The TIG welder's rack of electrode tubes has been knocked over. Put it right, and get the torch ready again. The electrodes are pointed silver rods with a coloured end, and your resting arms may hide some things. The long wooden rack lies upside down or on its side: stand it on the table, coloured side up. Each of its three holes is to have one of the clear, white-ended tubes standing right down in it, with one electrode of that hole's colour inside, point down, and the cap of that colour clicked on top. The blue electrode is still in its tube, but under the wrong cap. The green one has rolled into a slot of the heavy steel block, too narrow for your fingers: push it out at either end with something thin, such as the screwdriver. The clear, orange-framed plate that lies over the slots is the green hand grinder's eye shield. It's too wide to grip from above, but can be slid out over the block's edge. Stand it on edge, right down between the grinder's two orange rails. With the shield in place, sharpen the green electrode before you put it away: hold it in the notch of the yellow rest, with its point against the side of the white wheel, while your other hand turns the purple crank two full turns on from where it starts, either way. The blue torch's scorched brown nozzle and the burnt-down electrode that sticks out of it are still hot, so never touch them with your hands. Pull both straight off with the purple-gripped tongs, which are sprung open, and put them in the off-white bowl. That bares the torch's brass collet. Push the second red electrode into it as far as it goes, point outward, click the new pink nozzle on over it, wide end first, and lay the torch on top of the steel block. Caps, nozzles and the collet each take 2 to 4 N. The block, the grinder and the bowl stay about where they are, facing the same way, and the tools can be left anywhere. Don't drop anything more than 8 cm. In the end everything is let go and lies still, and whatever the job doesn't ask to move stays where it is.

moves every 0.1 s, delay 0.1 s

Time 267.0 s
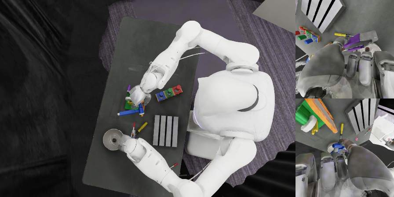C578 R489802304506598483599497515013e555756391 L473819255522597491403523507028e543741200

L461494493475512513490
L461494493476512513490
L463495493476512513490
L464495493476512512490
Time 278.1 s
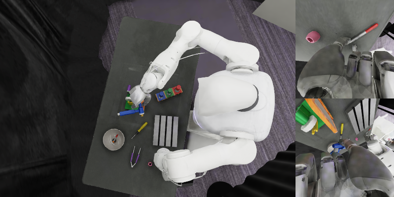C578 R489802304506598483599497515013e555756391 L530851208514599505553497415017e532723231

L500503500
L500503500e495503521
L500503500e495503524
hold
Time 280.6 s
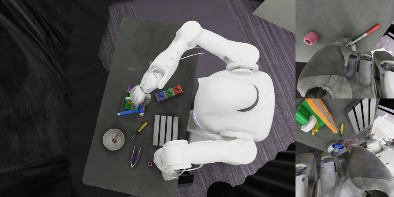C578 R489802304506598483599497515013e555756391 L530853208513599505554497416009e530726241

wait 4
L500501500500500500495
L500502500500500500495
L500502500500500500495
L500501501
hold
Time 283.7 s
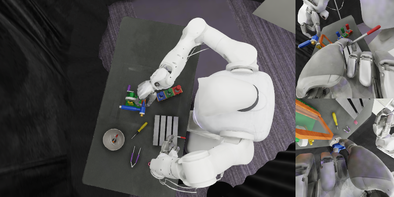C578 R493806304494585447598496482013e566765400 L533809262542517589533589467005e545701230

L479500520524480501500
Re497492501 L478500520524479502500e501539452
Re496490501 L477501520523479501500e504544451
L475501515521477502500
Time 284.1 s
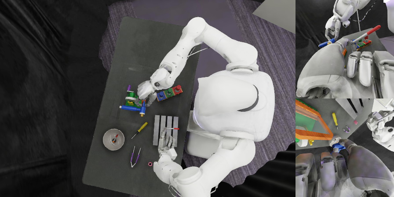C578 R493806304494584447598496482013e566763401 L522808274511477597532593518004e542718212

L474501512518475503500
L473500506514473504500e509536474
L471500501510472504500e512534476
L470501495506470503500
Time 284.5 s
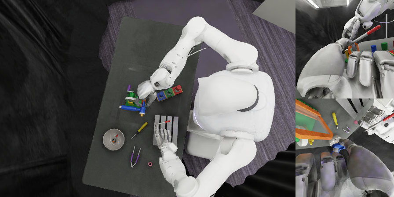C578 R493806304494585447598496482013e565762401 L510808279476453585512586550004e544734200

Re496490500 L471501492503469503500
Re496489500 L472500489500470503500
L474501487497470503500e507521492
L483501490497479502500e518528482
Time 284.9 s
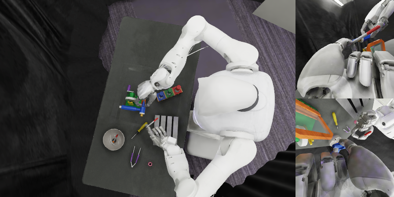C578 R493806304494585447598496482013e564760401 L496808275443449564483584552004e546744197

L492501492497488501500
L493501492497490501500
Re497491500 L493501492497490501500
Re496489500 L494502492497490501500e537541485
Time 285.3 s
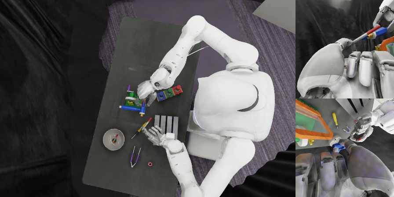C578 R493806304494585447598496482013e564759401 L491808272432450554471585543004e556757189

L495503491497489501500
L495504490495488500500
L494504487494487500500e543546502
L494504486493486500500e547550509
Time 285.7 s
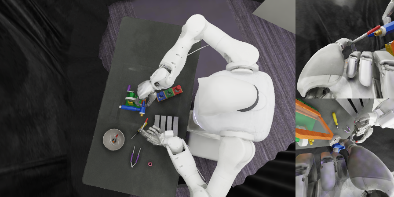C578 R493806304494585447598496482013e563757401 L488807270426450546463586534004e571773186

Re497491499 L494505485493485500500e546550516
Re496489499 L493505484492483500500e546551525
L494504488492484500500
L497502499495489501500
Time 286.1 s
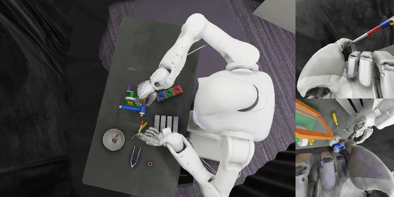C578 R493806304494585447598496482013e563754401 L485808264418454534457589515004e587792194

L499501508497493501500e517528530
L501500511499496500500e513521525
Re497490499 L502500512
Re497490499 L501500507
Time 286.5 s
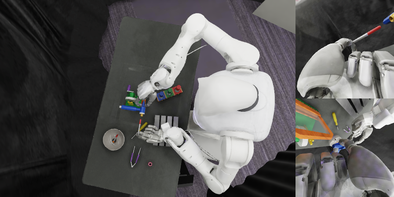C578 R493806304494585447598496482013e563754401 L485808266415455528455589508004e594803204

Le504503504
Le504502503
hold
hold
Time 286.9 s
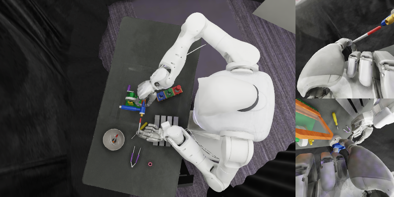C578 R493806304494584447598496482013e562752400 L485808268415454528455589508003e595804206

hold
L502500500501501500500
L503500500502501500500
L502500503e511507512
L502500505e513511517
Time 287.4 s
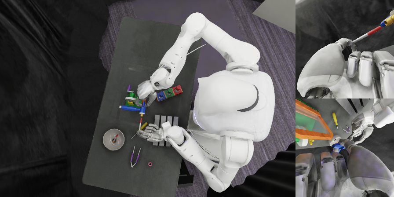C578 R493806304494584447598496482013e562752400 L486808268416454528455589509003e596804206

L501501503
hold
hold
hold
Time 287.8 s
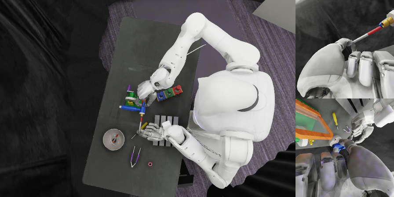C578 R493806304494584447598496482013e562752400 L486808269416454528455589510003e599807210

hold
L501499503
L501499505501499500500
L501499504e510508515
L501500503e513508517
L501502504
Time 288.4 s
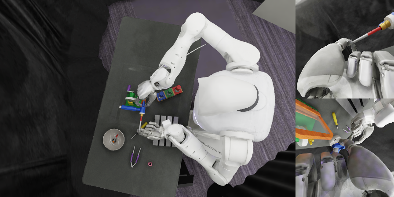C578 R493806304494585447598496482013e562752400 L486808270415454527455589510003e601808213

L501501504
L501500504
L501500503e512506516
Le512505516
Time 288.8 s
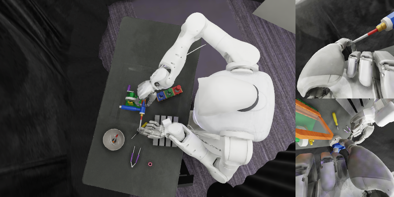C578 R493806304494585447598496482013e562752400 L486808272415454526455589510003e602810216

hold
hold
hold
L500501504500500500490
L501500508
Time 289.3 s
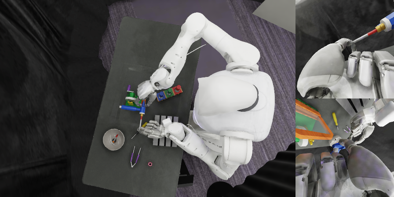C578 R493806304494585447598496482013e562752400 L487808273415454526455589510003e605811220

L502500509
L501500509e507505517
L501500509e509505519
L502501509
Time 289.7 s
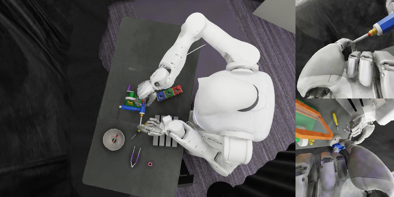C578 R493806304494585447598496482013e562752400 L487808276416454526454588510003e606812225

L502501510
L502500511
L502500512e505503515
Re500500499 L501500507e502502508
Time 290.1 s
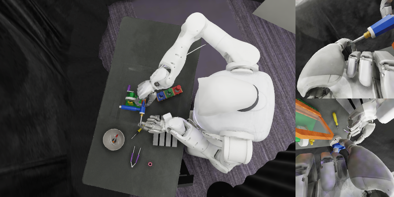C578 R493806304494585447598496482013e562752400 L488808280415454526455589509003e606813228

L501500507
Re500500500 L500500504e496500497
Re500500500 Le494499492
L501500504
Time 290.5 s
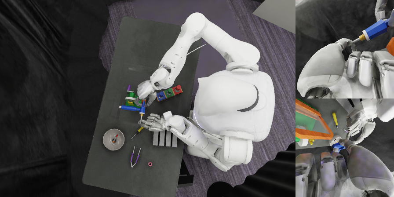C578 R493806304494585447598496482013e562752400 L488808282415454526455589510003e606814230

Re500500500 L501500504e496500497
Re500500500 Le494499493
L500500504
Re500500500 L500500504e495500497
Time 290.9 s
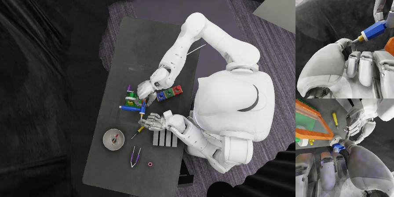C578 R493806304494585447598496482013e562752400 L488808284415454526455589510003e604814228

Re500500500 Le493499493
L501500502
Re500500500 L501500502e496499496
L501500504
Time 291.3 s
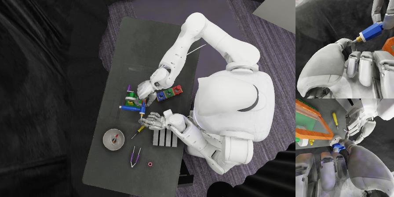C578 R493806304494585447598496482013e562752400 L488808285415454526455589510003e601813226

Re500500500 L500500503e495499497
L500500503
Re500500500 Le495499496
L500500502
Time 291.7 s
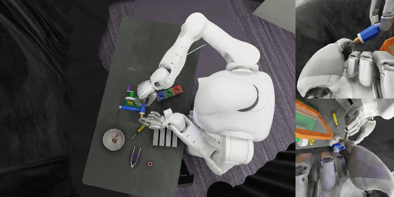C578 R493806304494585447598496482013e562752400 L488808286415454526455589510003e600813225

Re500500500 L500499502e495499496
L501499503
L501500504
L501500504
